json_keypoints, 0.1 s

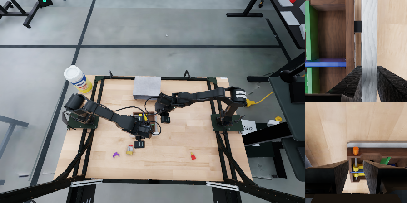R 49 -25 74, -2 49 -87, -100 -5 -1, 24. L -99 79 77, 0 -25 -97, -100 -6 1, 12. Camera -243 14 920, 40 1 -92, 2 -100 0
{"right": {"points": [51.1, -83.4, 178.5, 70.9, -23.6, 74.0, 27.5, -25.9, 73.5]}, "left": {"points": [-99.6, 109.1, 193.4, -115.1, 77.7, 77.5, -83.1, 79.6, 77.2]}}

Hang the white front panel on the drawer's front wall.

{"right": {"points": [51.1, -83.5, 178.4, 71.0, -23.7, 74.0, 27.4, -25.9, 73.5]}, "left": {"points": [-94.1, 110.1, 193.0, -102.6, 79.1, 77.0, -82.6, 80.3, 76.9]}}
